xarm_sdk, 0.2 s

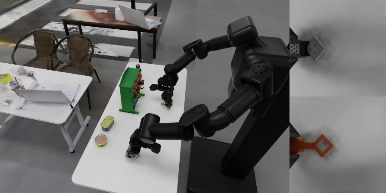R 386 -37 31, -25 7 -97, -27 -96 0, 25. L 558 412 31, 41 6 -91, -13 99 1, 28. Camera 330 950 1042, 17 -70 -69, -97 -24 0
right.set_servo_cartesian([385.8, -36.6, 31.0, 179.9, 15.1, -15.9])
right.set_gripper_position(203)
left.set_servo_cartesian([558.0, 411.9, 30.8, 179.6, 24.4, -172.4])
left.set_gripper_position(221)

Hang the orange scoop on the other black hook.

right.set_servo_cartesian([399.9, -42.2, 48.8, 181.0, 7.1, -14.4])
right.set_gripper_position(0)
left.set_servo_cartesian([560.5, 410.4, 38.8, 180.0, 24.8, -172.2])
left.set_gripper_position(0)
